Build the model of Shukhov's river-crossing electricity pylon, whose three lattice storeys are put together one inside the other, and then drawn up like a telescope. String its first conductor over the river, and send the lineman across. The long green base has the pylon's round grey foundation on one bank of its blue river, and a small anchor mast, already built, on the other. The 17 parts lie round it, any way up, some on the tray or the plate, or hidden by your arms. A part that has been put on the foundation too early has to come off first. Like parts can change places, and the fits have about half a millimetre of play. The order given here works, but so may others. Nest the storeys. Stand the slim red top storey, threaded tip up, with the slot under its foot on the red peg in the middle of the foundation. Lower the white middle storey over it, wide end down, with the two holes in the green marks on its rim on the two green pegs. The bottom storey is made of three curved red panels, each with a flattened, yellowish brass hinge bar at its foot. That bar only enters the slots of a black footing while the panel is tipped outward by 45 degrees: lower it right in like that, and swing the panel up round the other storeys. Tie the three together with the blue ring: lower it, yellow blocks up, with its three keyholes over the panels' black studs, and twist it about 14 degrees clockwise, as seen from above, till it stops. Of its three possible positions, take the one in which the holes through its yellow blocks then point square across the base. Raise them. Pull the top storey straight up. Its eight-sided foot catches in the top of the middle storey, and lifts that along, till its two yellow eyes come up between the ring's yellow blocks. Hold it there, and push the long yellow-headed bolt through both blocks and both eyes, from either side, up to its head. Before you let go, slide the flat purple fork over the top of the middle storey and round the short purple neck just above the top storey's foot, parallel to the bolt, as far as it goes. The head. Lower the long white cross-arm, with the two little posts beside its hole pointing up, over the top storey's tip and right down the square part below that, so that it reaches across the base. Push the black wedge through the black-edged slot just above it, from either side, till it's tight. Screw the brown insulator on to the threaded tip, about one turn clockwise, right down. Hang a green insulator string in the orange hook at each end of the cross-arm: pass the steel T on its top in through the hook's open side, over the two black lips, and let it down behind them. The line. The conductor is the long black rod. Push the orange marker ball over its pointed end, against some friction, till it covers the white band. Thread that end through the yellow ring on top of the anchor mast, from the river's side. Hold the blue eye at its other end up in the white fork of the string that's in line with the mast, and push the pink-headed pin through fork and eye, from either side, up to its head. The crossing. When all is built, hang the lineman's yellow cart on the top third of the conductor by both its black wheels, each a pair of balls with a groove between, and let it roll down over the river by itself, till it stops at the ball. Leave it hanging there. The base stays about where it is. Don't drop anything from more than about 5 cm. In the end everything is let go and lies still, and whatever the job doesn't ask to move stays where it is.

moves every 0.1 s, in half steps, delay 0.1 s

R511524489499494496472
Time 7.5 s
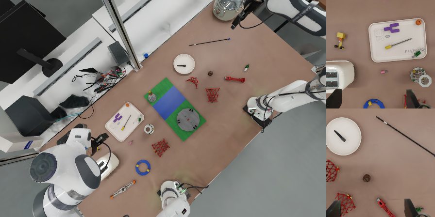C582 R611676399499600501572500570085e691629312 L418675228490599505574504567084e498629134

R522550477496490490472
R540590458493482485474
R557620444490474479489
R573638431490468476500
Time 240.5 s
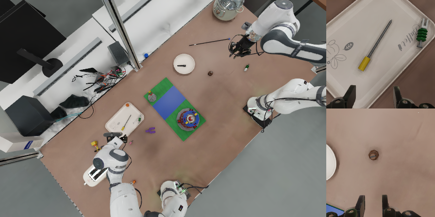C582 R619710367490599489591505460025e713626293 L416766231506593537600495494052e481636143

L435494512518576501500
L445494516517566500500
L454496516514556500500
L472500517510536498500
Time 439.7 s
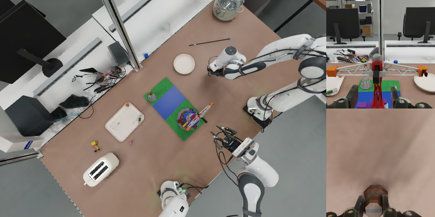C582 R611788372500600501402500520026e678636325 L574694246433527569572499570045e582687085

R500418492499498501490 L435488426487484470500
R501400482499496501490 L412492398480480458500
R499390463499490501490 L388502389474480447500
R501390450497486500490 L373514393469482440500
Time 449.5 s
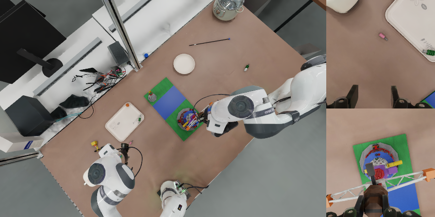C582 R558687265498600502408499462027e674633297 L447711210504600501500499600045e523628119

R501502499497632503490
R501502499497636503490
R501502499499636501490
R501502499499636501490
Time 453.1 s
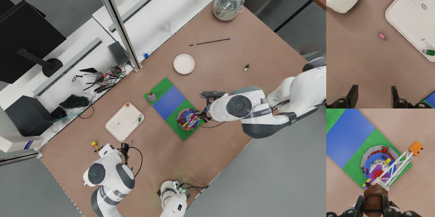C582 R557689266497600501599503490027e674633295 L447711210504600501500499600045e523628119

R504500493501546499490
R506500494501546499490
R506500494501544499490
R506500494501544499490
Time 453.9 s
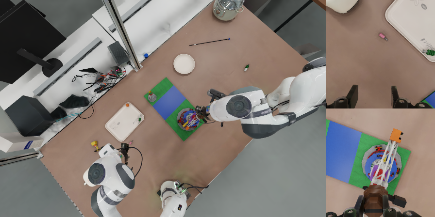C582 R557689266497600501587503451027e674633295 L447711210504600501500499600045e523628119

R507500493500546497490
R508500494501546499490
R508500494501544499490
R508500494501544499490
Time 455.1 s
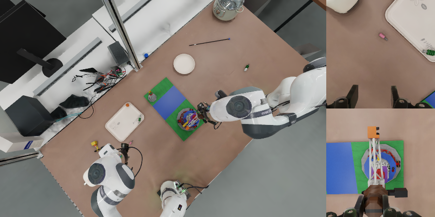C582 R558689265497600502565503424027e674632294 L447711210504600501500499600045e523628119

hold
hold
hold
hold
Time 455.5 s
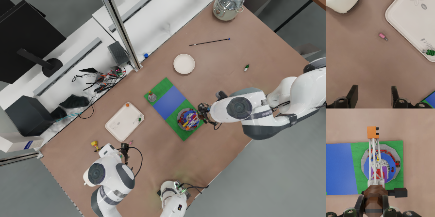C582 R558689265498600502565503424027e674632294 L447711210504600501500499600045e523628119

hold
R496500501497500500520
R494500503492500500520
R494500503492500500520
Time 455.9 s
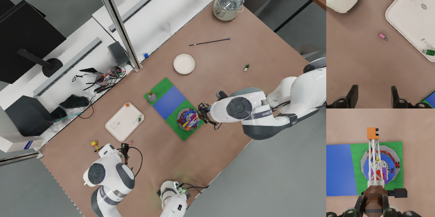C582 R558689265498600502564503424034e674632294 L447711210504600501500499600045e523628119

R493500502493500502512
R492500500494462503500
R493502499496426501500
R492502500496396501500
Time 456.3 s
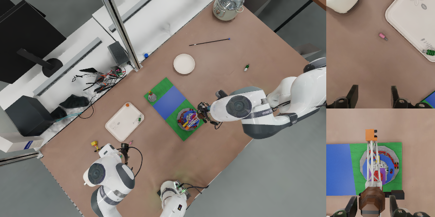C582 R559689266499600501570502428046e674632294 L447711210504600501500499600045e523628119

R492500500497384503500
R490502499497380503500
R490502496497378503500
R489502495497376503500
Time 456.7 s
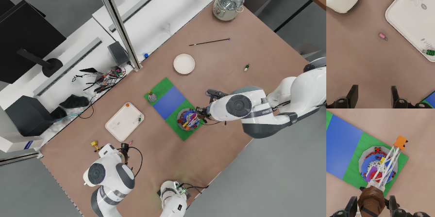C582 R559689266499600501599501484046e674632294 L447711210504600501500499600045e523628119

R489502495497374503500
R487502496497374503500
R486504497499376504500
R486504497496412504500
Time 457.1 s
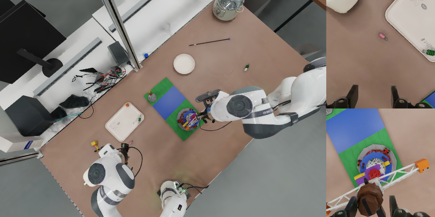C582 R559688266500600501589500546046e674632294 L447711210504600501500499600045e523628119

R486504497496448504500
R484506496496474504460
R484506496496486504460
R484506496496490504460
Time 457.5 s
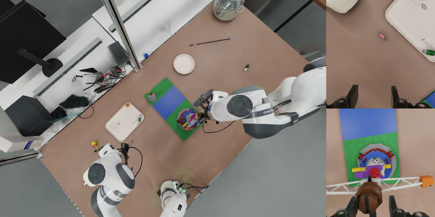C582 R559688266500600501579500561037e674632294 L447711210504600501500499600045e523628119

R487506499496492504471
R489508500497494503474
R490508499497496503474
R493508499497498503474
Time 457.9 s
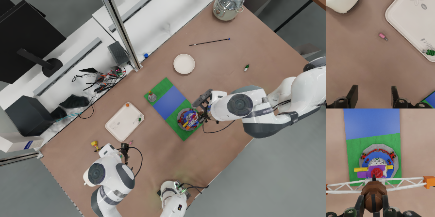C582 R558688266499600500577501564026e674632295 L447711210504600501500499600045e523628119

R494508497
R497508494
R501508496
R504506496
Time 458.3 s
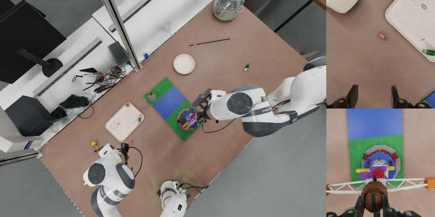C582 R557688266497600499576503565026e674632295 L447711210504600501500499600045e523628119

R504506496
R504506496
R504506496
R504506496
R504506496
R504506496
R504506496
R504506499
R504504499
R504500499
R504502499500516497490
R504502499500532497490
R504502499499564499490
R504502499497588497490
R500500500500500500490
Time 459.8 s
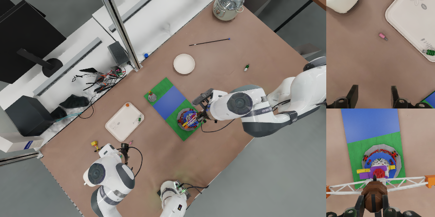C582 R557688266497600498588503547026e674632295 L447711210504600501500499600045e523628119

R500500500500500500490
R499500501500488500490
hold
hold
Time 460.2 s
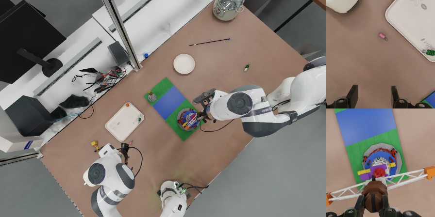C582 R557688265497600498588504547026e674632295 L447711210504600501500499600045e523628119

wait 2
R503500503503500500490
R504502504
R504502504504516499490
R504502504503532497490
R506502503503564497490
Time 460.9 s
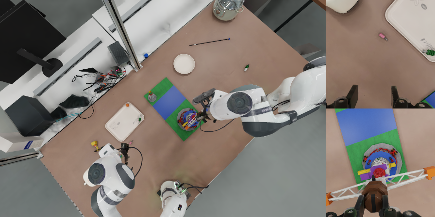C582 R557688265497600498589504546026e674632295 L447711210504600501500499600045e523628119

R506502503501588499490
R500500500500500500490
R500500500500500500490
R501500501500490500490
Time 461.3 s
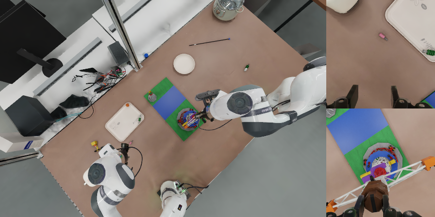C582 R556688265496600498596504526027e674632295 L447711210504600501500499600045e523628119

hold
hold
hold
hold
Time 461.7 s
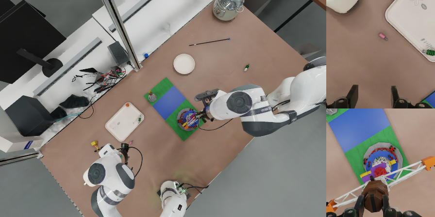C582 R556688265496600497596504529027e674632295 L447711210504600501500499600045e523628119

R507500501504500499490
R511500503506500497490
R511500503506516497490
R510500504506532497490
R510500507504564496490
R500500500500500500490
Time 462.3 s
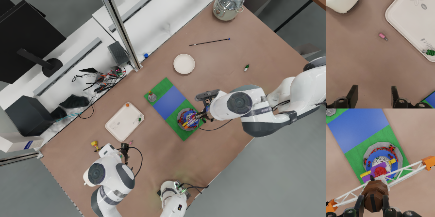C582 R557688265496600497598504520028e674632295 L447711210504600501500499600045e523628119

R500500500500500500490
R500500500500492500490
hold
hold
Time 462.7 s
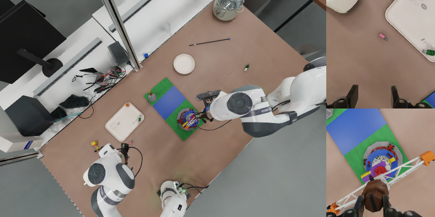C582 R556688264496600497598504520028e674632295 L447711210504600501500499600045e523628119

hold
R500498503500498500540 L500520517504488496484
R500498503500498500540 L500542531508476489484
R500498503500498500540 L498576557517458480485
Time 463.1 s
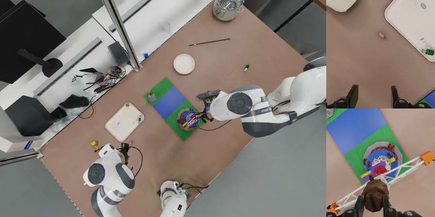C582 R556688264496600497598504521036e674632295 L447712212506600503497497600031e521628121

R501498501500500500531 L497606572519444471500
R501482501500500500519 L497628583522432466500
R501464501500500500507 L498640588524426464500
R503448503 L499640591523424461500
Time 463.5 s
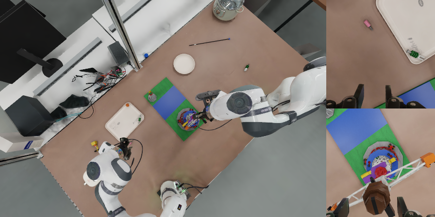C582 R556688265496600497598505521067e674632295 L447725223517597518471488595029e514627125

R506434503 L500640589522424463500
R507424501 L500636589522424463500
R507418501 L500636589522424463500
R506422500 L503634589522424463500
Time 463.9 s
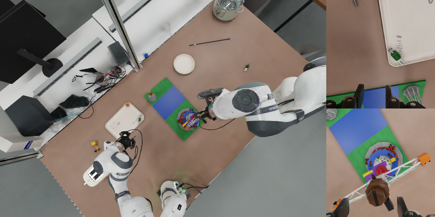C582 R557679265495600497598506521067e674632295 L446747240525586543430485570029e498630135

R500430500 L503632586521428464500
R494452500 L505624578518436467500
R493474502 L501612574517444471500
R492488503 L498588565514456477500
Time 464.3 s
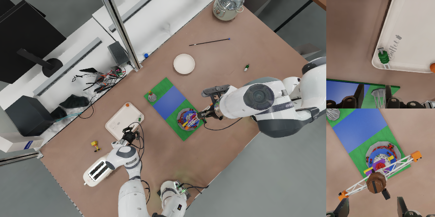C582 R558671265495600496598506521067e673633295 L447765251522575562408495538029e484636145

R493496504 L492572557511464483500e443550556
R496494504 L492546537506478491500e468532539
R497492506 L495524520501490499500
R496490504 L496510507
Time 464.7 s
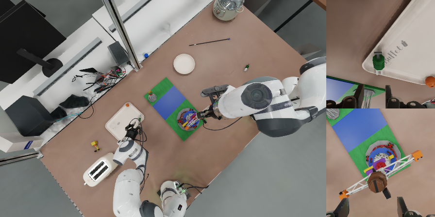C582 R558671265496600495598505521067e671634295 L446774259518570569403502523029e476642151

R496492504
R496496501 L499500496497500506500
L503502494
L504502496
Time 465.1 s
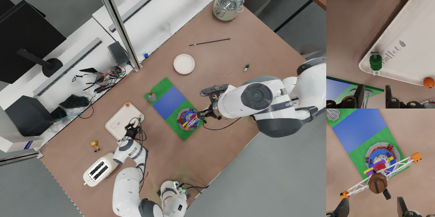C582 R557670265496600497597504522067e670634295 L445774259517570569403502523029e475643152

L504500496
L501496496
L499496496
L499494496
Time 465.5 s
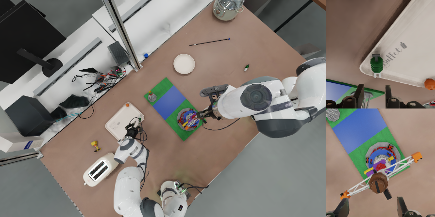C582 R557670265496600497598504521067e669635295 L446775259517571568403501523029e476643153

L500494497
L503494497
L503494497
L503496497
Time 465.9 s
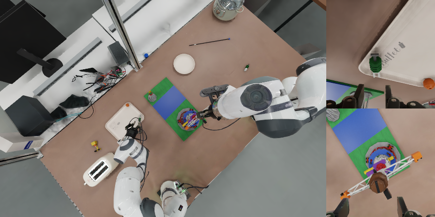C582 R557670265496600497598504521067e669635295 L445775259516571569403500523029e476643153

L504498496
L504500496
L506502494
L504502496
